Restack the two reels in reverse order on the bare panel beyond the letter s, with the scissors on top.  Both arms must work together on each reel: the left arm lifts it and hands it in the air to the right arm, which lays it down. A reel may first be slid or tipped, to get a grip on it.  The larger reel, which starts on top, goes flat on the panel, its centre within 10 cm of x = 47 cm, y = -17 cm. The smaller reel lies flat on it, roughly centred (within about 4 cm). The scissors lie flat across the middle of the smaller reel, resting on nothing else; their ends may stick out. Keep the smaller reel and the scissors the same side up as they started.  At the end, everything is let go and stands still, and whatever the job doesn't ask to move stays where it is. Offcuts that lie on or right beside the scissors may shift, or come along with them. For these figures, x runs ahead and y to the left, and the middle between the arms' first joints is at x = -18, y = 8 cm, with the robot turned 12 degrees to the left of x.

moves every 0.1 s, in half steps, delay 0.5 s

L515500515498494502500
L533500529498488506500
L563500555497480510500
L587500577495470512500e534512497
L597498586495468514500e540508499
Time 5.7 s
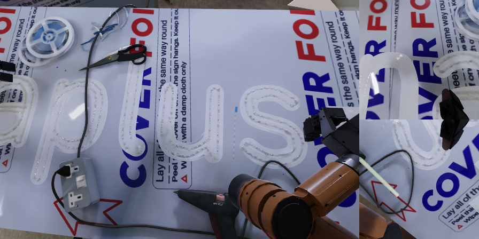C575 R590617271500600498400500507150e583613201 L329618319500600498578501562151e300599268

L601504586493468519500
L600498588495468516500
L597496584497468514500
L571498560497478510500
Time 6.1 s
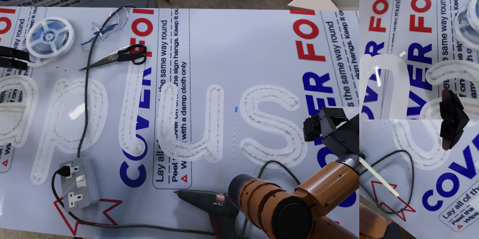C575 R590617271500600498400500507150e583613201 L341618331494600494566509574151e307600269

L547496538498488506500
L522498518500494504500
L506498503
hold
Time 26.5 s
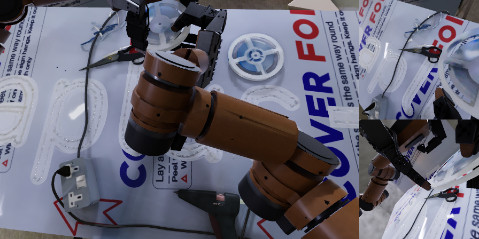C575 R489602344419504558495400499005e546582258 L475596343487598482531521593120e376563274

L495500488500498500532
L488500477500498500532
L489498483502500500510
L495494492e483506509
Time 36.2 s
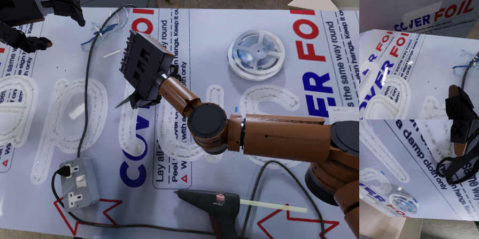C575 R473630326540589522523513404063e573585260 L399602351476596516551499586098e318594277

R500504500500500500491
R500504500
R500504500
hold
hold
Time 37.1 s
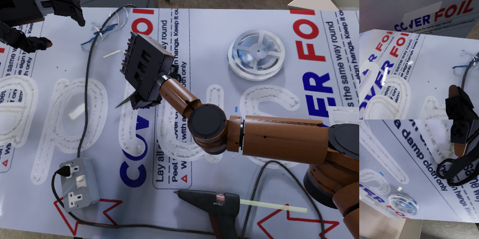C575 R473631326540589522523513404054e573586259 L399602351476596516551499586098e318594277

R500500500500500500494
hold
hold
hold
hold
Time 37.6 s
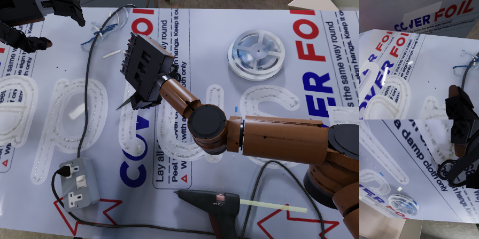C575 R473631326540589522523513404023e573586259 L399602351476596516551499586098e318594277

R500490500
R500480500
R500470500
R500466500
R500480502
R500496502
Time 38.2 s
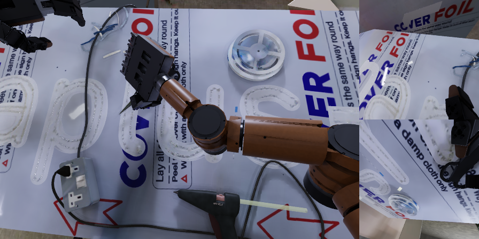C575 R473630326540589522523513404025e573586260 L399602351476596516551499586098e318594277

Re498508494
hold
hold
hold
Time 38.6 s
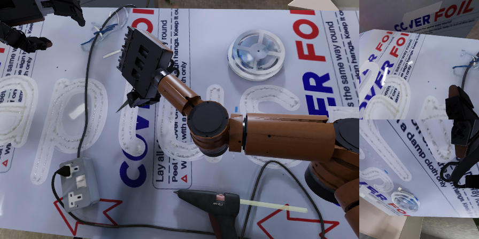C575 R473625326539589522523513404025e573584261 L399602351476596516551499586098e318594277

hold
hold
hold
hold
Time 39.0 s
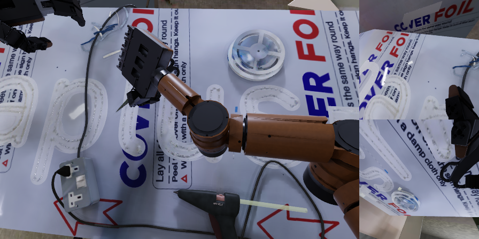C575 R473625326540589522523513404025e573584261 L399602351476596516551499586098e318594277

R518494505
R539490511500504500500
R578480524500508500500
R609472531500510500500
R625472536500514500500
R631474537500514500500e589490481
R634484539500514498500e588490473
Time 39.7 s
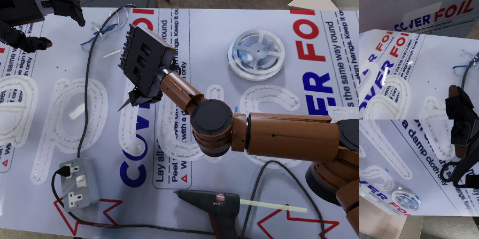C575 R477624327540589521522513403025e578584261 L399602351476596516551499586098e318594277

R633494537500514500500
R633498537500512500500
R636500539500514500500
R636500539500514500500
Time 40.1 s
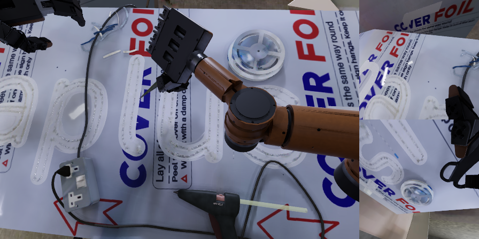C575 R502618334542589518513513402025e594581259 L399602351476596516551499586098e318594277

R635502537500514498500
R633504537500514498500
R631506535500514500500
R590524525500510500500
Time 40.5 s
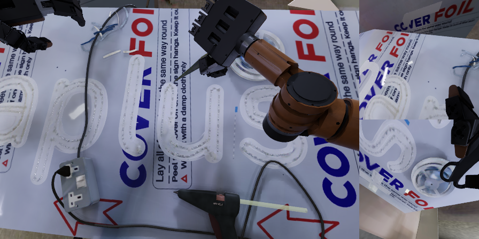C575 R531617342543589513504513401025e612578252 L399602351476596516551499586098e318594277

R549544512
R518538505
R504524500
R500512498
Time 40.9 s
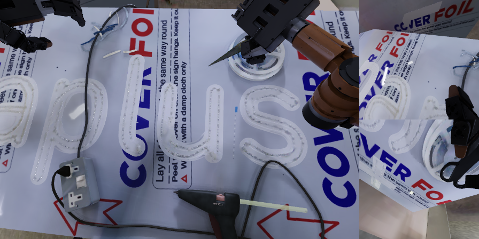C575 R559618350544589509494513401025e622576244 L399602351476596516551499586098e318594277

hold
hold
hold
R500498500500500500540
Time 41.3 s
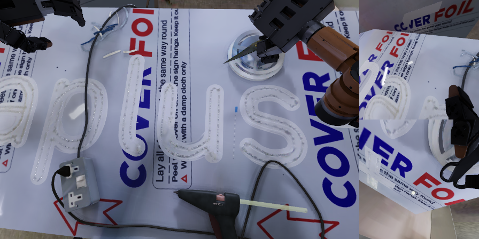C575 R565625352545589508492513401025e623579240 L399602351476596516551499586098e318594277

R500496500500500500540
R500482502500500500516
R500472502
R512440495
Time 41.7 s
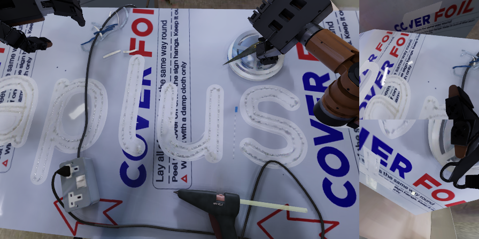C575 R565625352544589508492513401025e623580239 L399602351476596516551499586098e318594277

R523414490
R556420477
R583434465
R570458470
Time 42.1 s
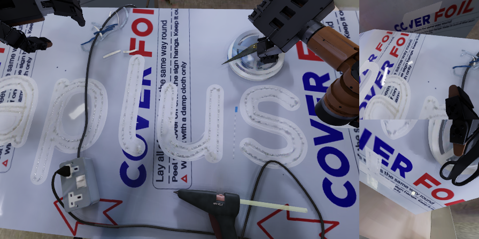C575 R565622352544589508492513401066e626575240 L399602351476596516551499586098e318594277

R547476480
R521490490
R506498498
hold
